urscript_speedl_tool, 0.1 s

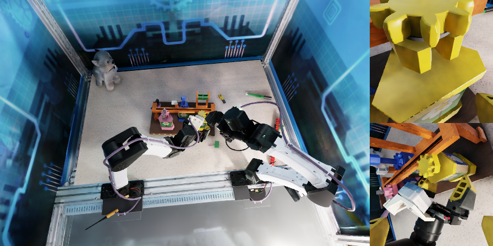R 113 759 391, -48 67 57, 66 70 -27, 84. L 56 890 460, 51 39 77, 84 -1 -55, 73. Camera 982, -2 89 47, 100 2 0

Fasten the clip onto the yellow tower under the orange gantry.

speedl(in_tool([0.000, 0.000, 0.000, 0.00, 0.00, 0.00]), a=5) # right
rq_move(25) # right
speedl(in_tool([-0.002, 0.001, -0.030, 0.00, 0.00, 0.00]), a=5) # left
rq_move(52) # left
